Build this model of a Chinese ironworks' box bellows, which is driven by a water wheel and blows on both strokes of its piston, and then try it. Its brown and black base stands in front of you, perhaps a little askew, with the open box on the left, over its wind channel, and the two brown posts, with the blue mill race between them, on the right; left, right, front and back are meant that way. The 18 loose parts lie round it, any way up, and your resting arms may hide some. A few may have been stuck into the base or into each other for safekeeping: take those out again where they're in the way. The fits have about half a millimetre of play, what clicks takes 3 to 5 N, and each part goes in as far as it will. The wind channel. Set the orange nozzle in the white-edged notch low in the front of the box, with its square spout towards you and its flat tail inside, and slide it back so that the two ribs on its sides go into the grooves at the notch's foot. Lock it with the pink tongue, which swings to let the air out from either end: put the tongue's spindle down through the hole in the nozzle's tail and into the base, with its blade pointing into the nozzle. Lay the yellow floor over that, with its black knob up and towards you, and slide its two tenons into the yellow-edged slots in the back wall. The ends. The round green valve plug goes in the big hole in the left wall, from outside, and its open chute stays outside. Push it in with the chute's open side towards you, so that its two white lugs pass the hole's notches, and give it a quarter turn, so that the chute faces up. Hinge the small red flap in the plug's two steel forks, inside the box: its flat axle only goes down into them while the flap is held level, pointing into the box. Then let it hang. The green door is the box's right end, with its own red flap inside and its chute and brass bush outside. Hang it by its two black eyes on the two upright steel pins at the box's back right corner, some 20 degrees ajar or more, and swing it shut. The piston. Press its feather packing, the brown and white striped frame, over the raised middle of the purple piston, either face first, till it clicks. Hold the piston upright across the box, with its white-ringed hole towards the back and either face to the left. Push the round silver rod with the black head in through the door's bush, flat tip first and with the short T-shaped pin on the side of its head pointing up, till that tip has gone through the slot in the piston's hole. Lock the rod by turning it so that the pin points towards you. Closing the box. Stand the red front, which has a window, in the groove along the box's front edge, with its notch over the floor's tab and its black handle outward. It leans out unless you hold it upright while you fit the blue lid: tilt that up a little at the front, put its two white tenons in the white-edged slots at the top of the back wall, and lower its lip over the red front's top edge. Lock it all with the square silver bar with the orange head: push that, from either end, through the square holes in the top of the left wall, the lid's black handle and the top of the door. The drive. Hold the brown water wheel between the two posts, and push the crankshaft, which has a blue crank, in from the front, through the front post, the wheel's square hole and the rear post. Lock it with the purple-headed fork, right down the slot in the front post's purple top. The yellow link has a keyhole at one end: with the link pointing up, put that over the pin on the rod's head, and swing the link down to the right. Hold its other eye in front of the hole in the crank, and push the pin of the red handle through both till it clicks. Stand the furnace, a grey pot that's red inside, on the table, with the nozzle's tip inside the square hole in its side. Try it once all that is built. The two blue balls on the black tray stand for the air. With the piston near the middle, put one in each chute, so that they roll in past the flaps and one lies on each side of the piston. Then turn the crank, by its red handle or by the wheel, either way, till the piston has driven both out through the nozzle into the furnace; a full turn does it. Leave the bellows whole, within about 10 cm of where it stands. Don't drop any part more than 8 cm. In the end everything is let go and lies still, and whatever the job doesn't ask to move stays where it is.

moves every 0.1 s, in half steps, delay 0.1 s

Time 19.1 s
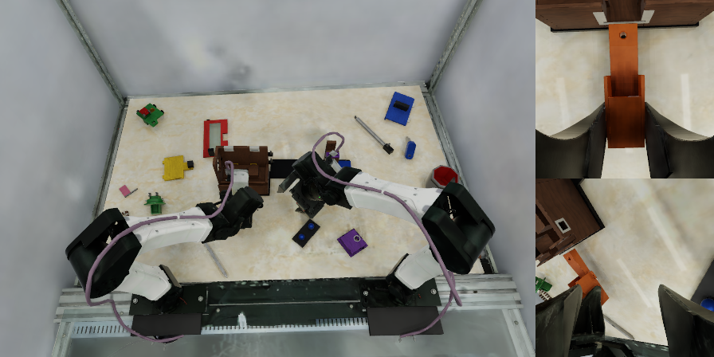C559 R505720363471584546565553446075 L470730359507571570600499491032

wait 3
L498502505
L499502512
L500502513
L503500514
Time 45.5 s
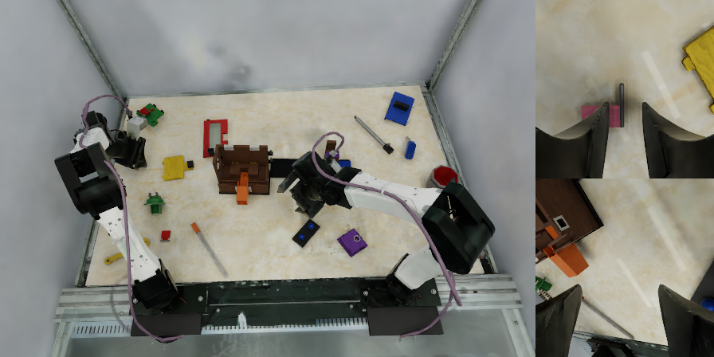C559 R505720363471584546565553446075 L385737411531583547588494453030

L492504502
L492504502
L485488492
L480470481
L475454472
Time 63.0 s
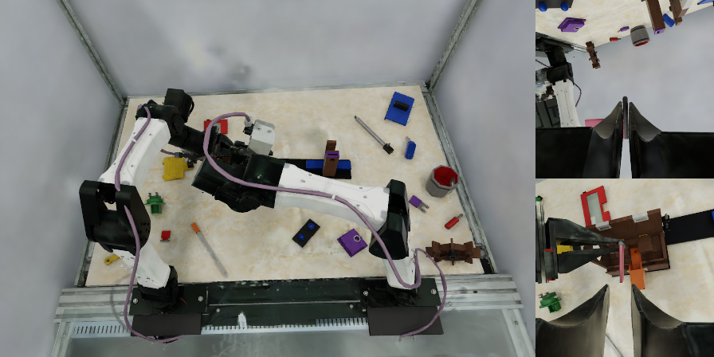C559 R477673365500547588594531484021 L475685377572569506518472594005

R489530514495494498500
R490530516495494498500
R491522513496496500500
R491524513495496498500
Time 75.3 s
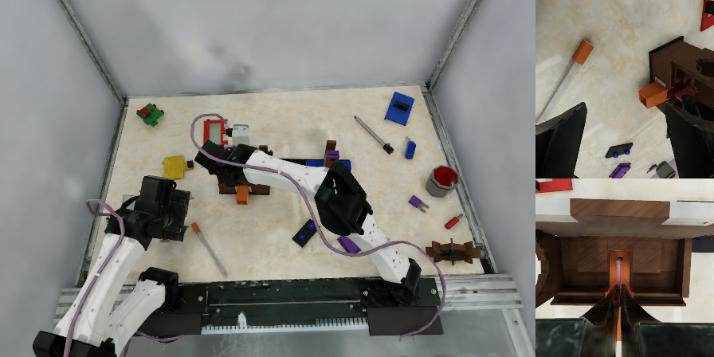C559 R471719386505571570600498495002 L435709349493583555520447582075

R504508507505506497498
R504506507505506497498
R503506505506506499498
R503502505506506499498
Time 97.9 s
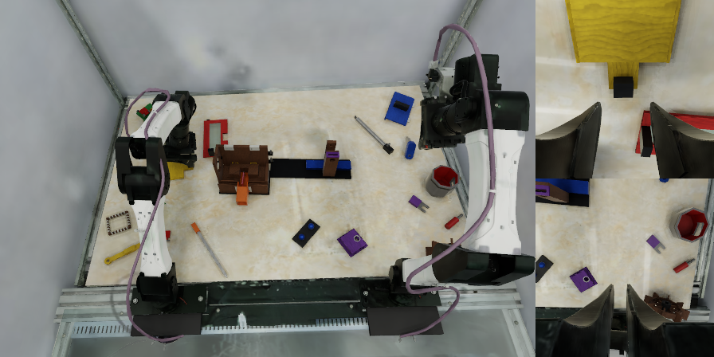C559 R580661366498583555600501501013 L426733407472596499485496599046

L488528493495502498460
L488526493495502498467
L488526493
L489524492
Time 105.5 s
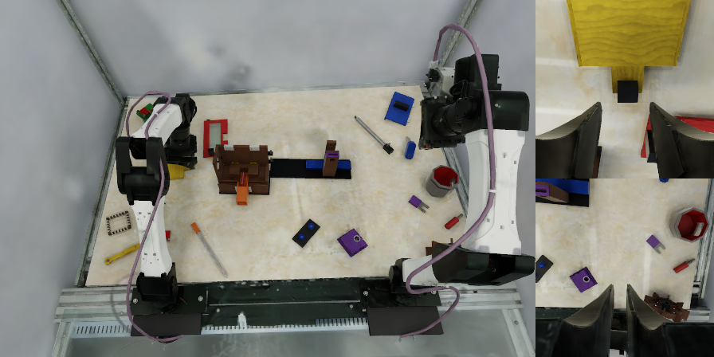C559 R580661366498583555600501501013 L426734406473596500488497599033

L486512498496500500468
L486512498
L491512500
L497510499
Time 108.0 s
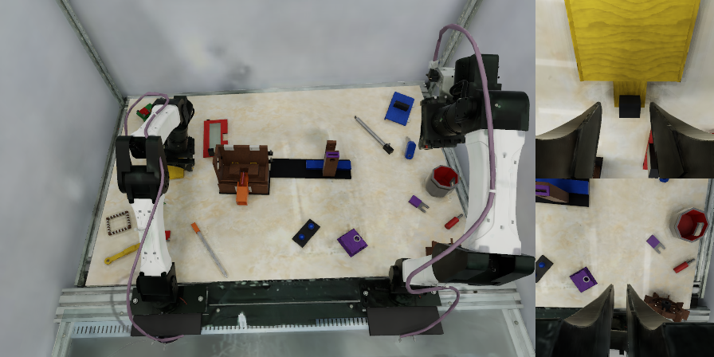C559 R580661366498583555600501501013 L424739406473596496489500599046

L505476502
L511454499
L517434498
L521416498
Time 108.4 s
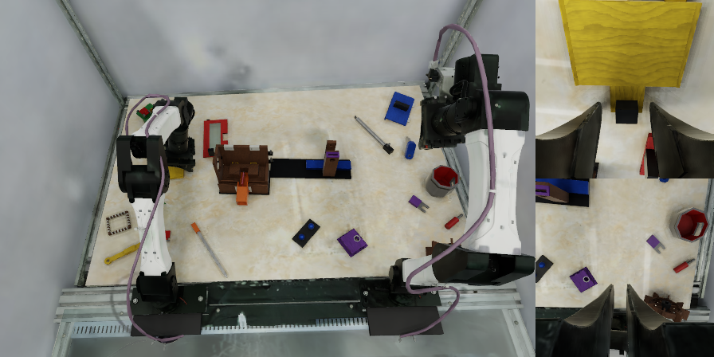C559 R580661366498583555600501501013 L424739405472596496487500599046

L524398504
L523412502
L520432495
L512456488
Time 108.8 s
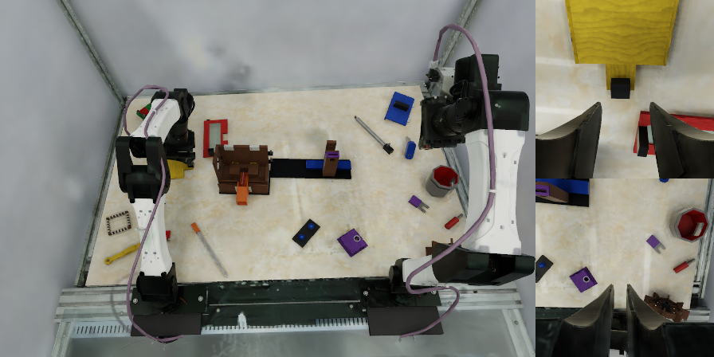C559 R580661366498583555600501501013 L425731407472596498486498599046

L508464489
L509464496
L510464497
L509466500
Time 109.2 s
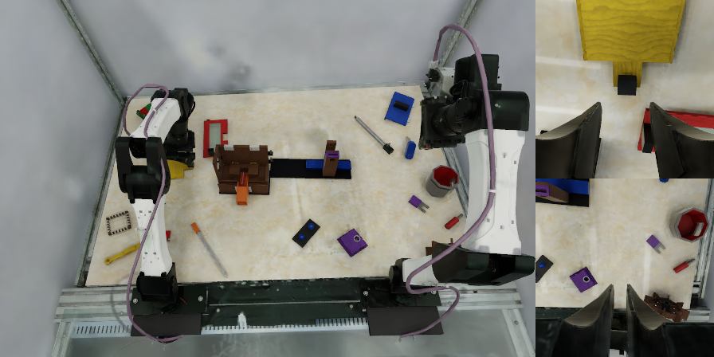C559 R580661366498583555600501501013 L425730406472596496486500599046

L509472500
L504486500
hold
L500506500
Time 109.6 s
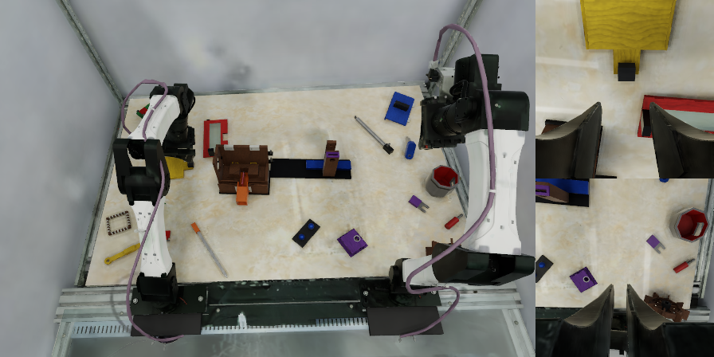C559 R580661366498583555600501501013 L427725406472596499487497599046

L498508501
L498508501
L498508501
L498508501
L498508501
L500508500
L500506500
L500506500
L496520502
L490534503
L492534502
L492542497
L490542498496502500500
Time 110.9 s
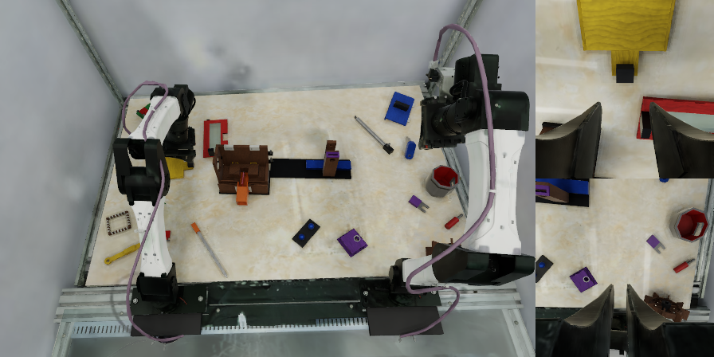C559 R580661366498583555600501501013 L427727407472596500487496599046

L487546495
L488540497
L486540494
L486542494
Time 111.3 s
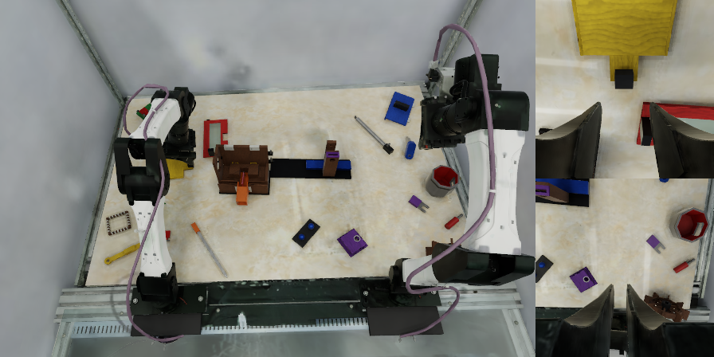C559 R580661366498583555600501501013 L426729407473596500488496599046

L488540493
L488538493
L488538493
L489536492
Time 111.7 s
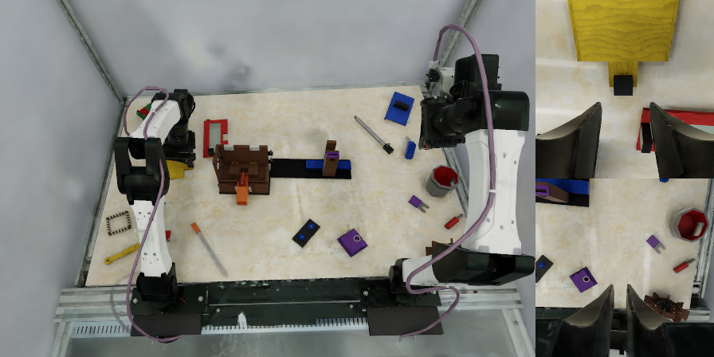C559 R580661366498583555600501501013 L426731407473596500488496599046

L488536490
L490532489
L490530489
L491528491496502500460
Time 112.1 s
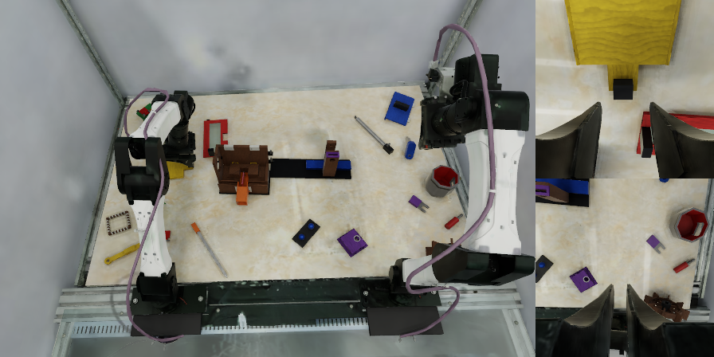C559 R580661366498583555600501501013 L425733407473596500488496599046

L491526491496502500460
L491526491494502501468
L489520492
L492518493
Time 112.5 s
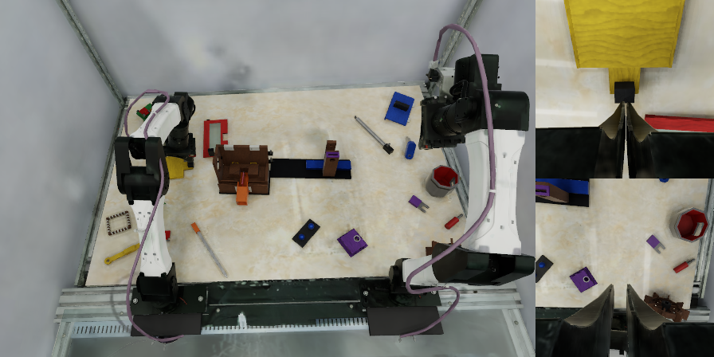C559 R580661366498583555600501501013 L425734407473596500489497599000

L495516494
L497510495
L497510495
L497510495
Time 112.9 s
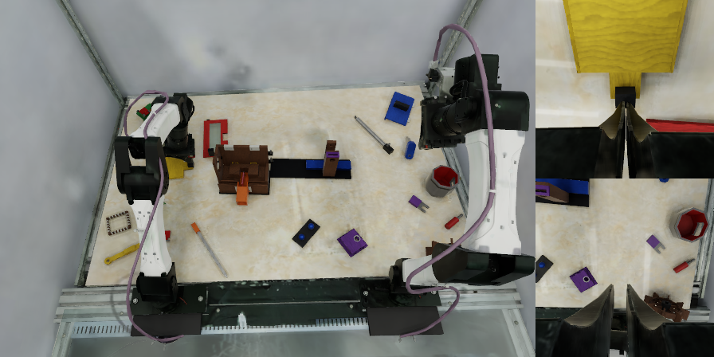C559 R580661366498583555600501501013 L424735406473596499489497599000

L497510495
L497510495
L497510495
L497508495
L497508495
L497510495
L497508495
L497508495
L498508496
L497510495
L497508495
L497508495498498501540
L497508495498498501540
L498510496498498501539
L498510514506496499509
L499510516506496499505
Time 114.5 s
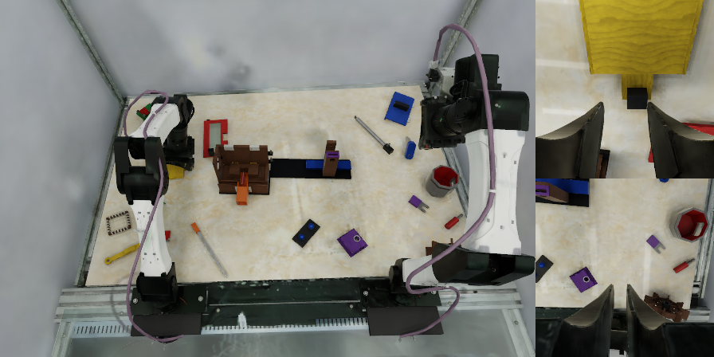C559 R580661366498583555600501501013 L424734403473596495491502600045

L499510521509496500500
L499510521509496500500
L499510521509496500500
L505488520509496500500
L511468522509496500500
L517450521509496500500
L521430521509496500500
L520434517506496499500
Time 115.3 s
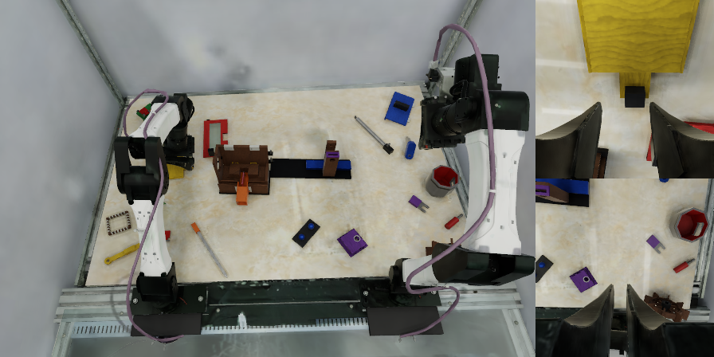C559 R580661366498583555600501501013 L424733405473596497490500599045

L515446508
L515466499
L515476495
L515476499
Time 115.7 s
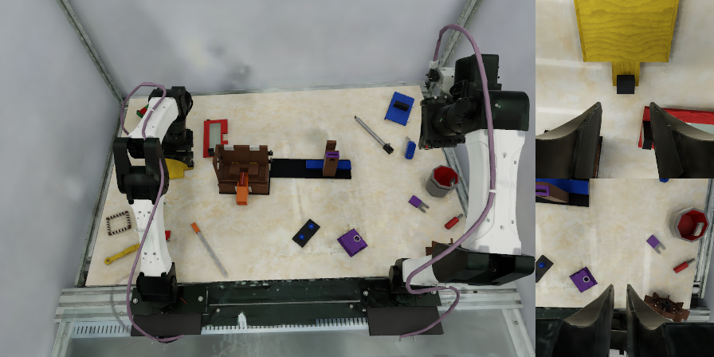C559 R580661366498583555600501501013 L424729406473596497489500599045

L514474502
L513476505
L512480505
L506486504
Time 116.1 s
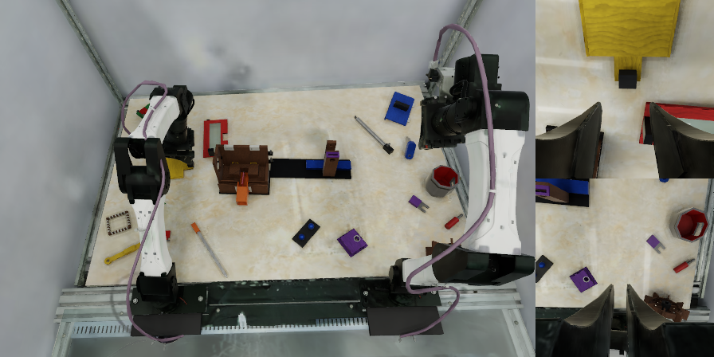C559 R580661366498583555600501501013 L426727406472596497488499599045

L503490501
L501494502
L501494502
L501496502
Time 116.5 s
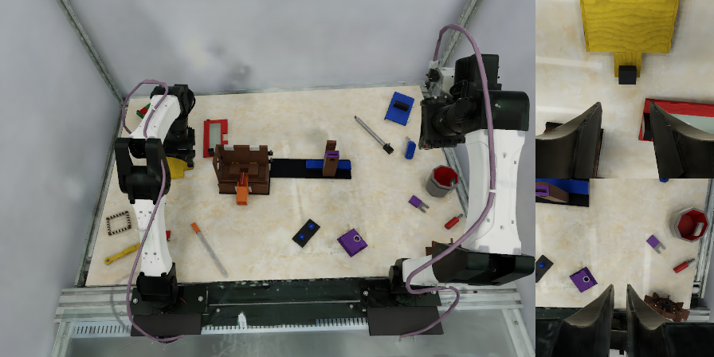C559 R580661366498583555600501501013 L426727406472596497488499599045

L501496502
L501496502
L501496502
L501496502
L501496502
L501496502
L501496502
L501496502
L496512502
L494526501
L494528501
L491534500
L493534504
L491538500
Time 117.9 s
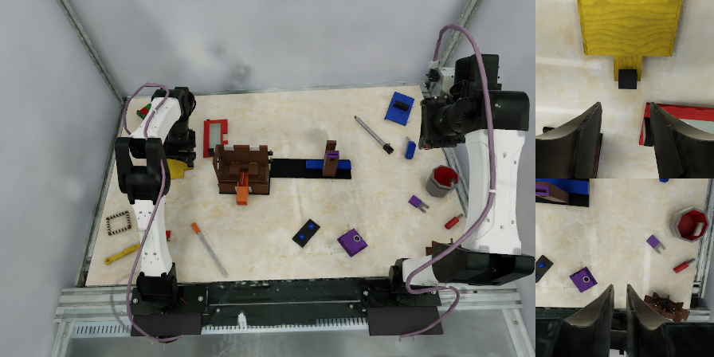C559 R580661366498583555600501501013 L426730406473596498488498599045

L491530500
L489528501
L487528500
L487530495
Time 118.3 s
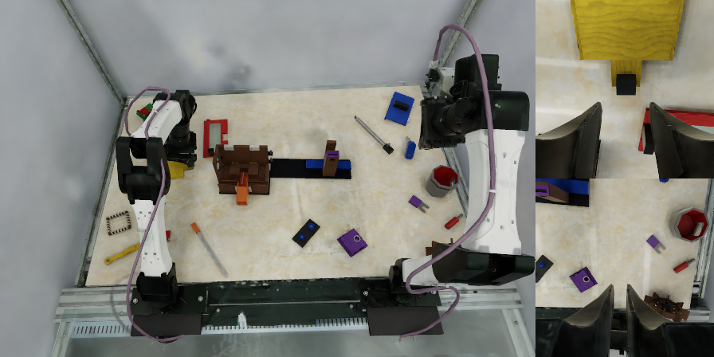C559 R580661366498583555600501501013 L426732407473596499488497599045

L486532494
L485530496
L485528496
L485526496
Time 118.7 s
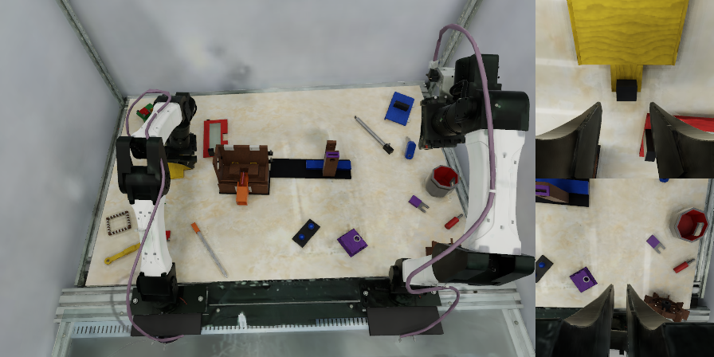C559 R580661366498583555600501501013 L426734406473596500488497599045

L487526495
L488524493
L488524493496502500460
L487524491494502501460
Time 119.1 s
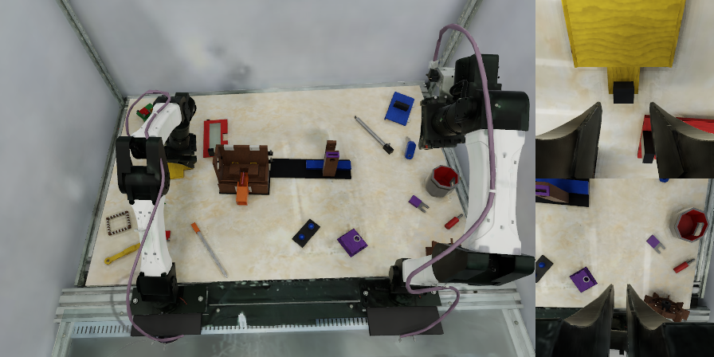C559 R580661366498583555600501501013 L426735407473596500488497599032

L488522493496500500469
L489520487492500502500
L490520485492500502500
L490520485492500502500
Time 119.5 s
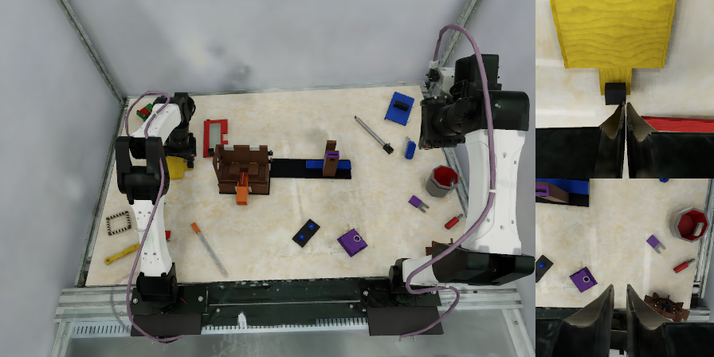C559 R580661366498583555600501501013 L425735408473596502489495599000

L490518485492500502500
L491518487492500502500
L493518486492498502500
L493518486493498504500
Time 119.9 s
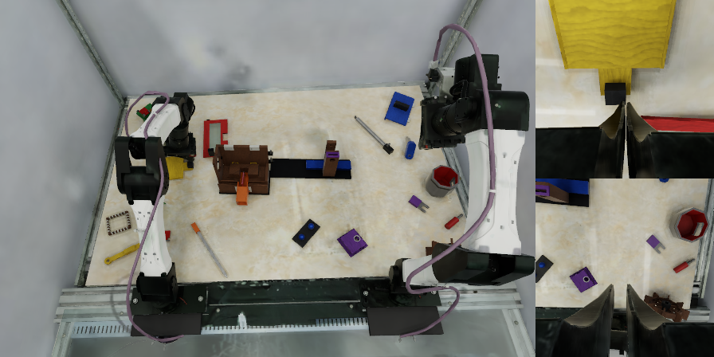C559 R580661366498583555600501501013 L425735408474596503489494599000

L491518487493498504500
L493518486493498504500
L491518487491498504500
L493518486491498504500
L491518487491498504500
L491518487491498504500
L492518484490498503500
L491518487490498503500
L493518486491498504500
L493518486491498504500
L490518485491498504540
L490518485491498504540
L490518489493498504538
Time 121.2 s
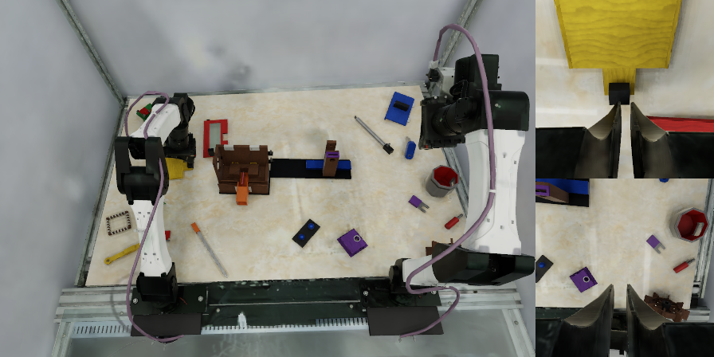C559 R580661366498583555600501501013 L425735405474597499490499599038

L494514505500498504509
L499506512504500503505
L503500512
L504496509
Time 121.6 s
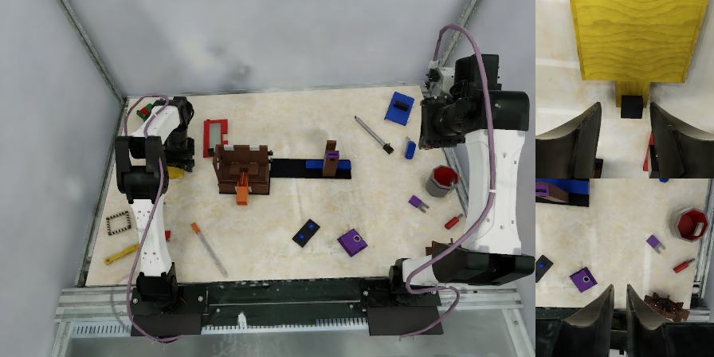C559 R580661366498583555600501501013 L423738405473596498489499599046

L504496505
L512474503
L517454503
L519434502
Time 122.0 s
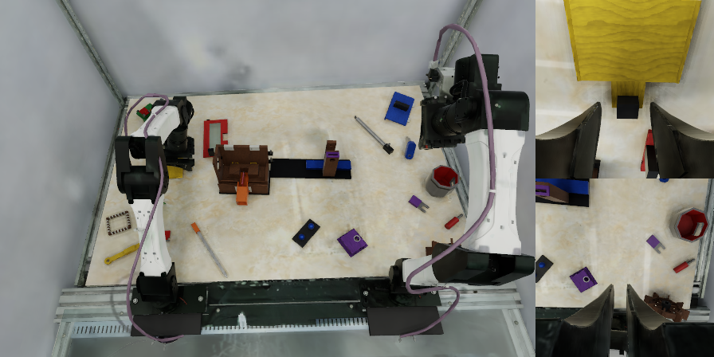C559 R580661366498583555600501501013 L424736406472596499489498599046

L523420502
L520438495
L514458488
L509472487
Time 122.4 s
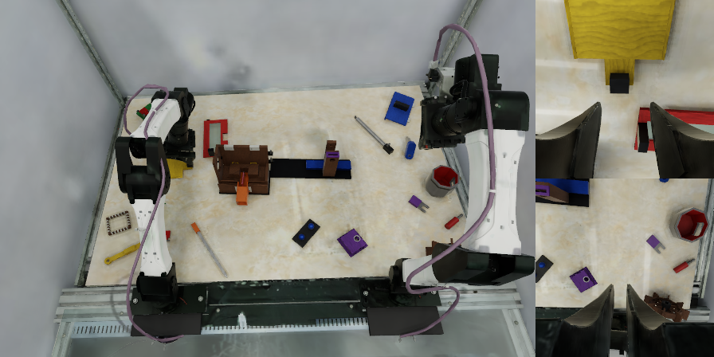C559 R580661366498583555600501501013 L426731408472596499489497599046

L506474490
L506474495
L505474497
L506476499
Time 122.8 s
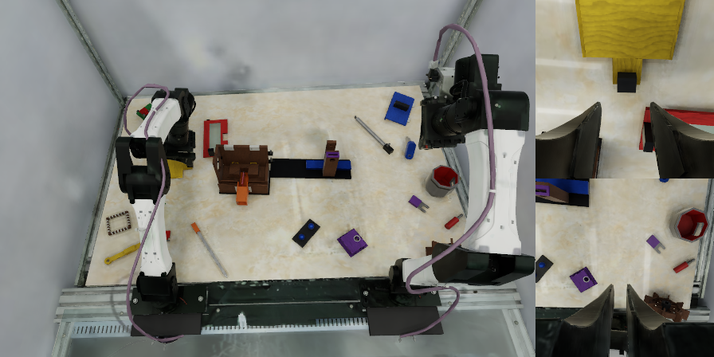C559 R580661366498583555600501501013 L426730406472596497489499599046

L505478502
L503482501
L501484502
L501486502
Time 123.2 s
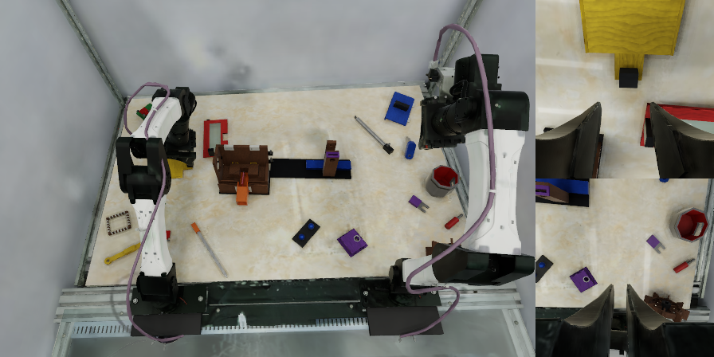C559 R580661366498583555600501501013 L426729406472596497489499599046

L500490504
hold
hold
L500506500
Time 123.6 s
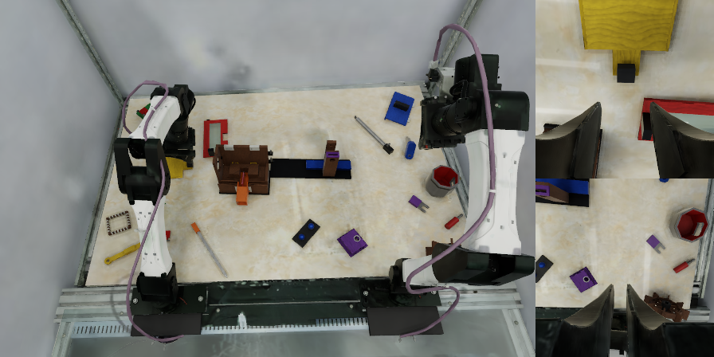C559 R580661366498583555600501501013 L426727407472596499489498599046

L499506498
L499506498
L500506500
L500506500
L500506500
L499506498
L500506500
L495518498
L488532499498502501500
L490532498
L491536500
L487536502500504500500
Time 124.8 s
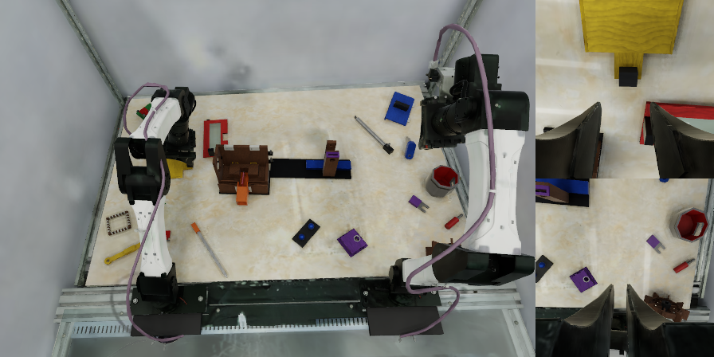C559 R580661366498583555600501501013 L426729406472596499489498599046

L485540501
L485534501
L485528501
L487530500
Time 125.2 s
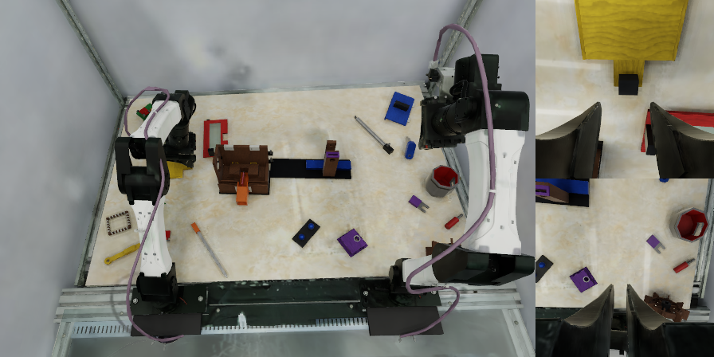C559 R580661366498583555600501501013 L426732406472596500490497599046

L488530497
L488528497
L487528500
L488528497
